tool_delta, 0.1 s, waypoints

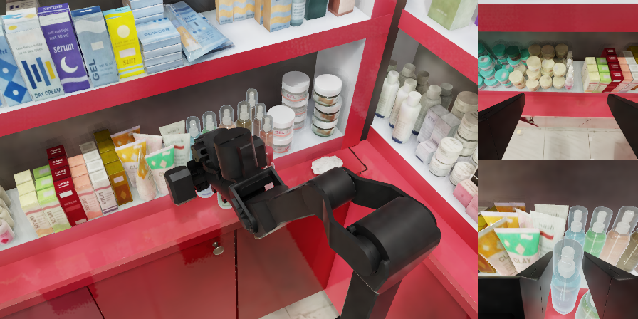R -73 607 584, -46 35 82, 87 -1 49, 25. L -414 452 335, -33 66 68, 90 2 43, 86. Camera 724, 0 73 69, 100 1 0

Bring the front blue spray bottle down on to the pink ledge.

R476499501498500502494 L500500500500500500500
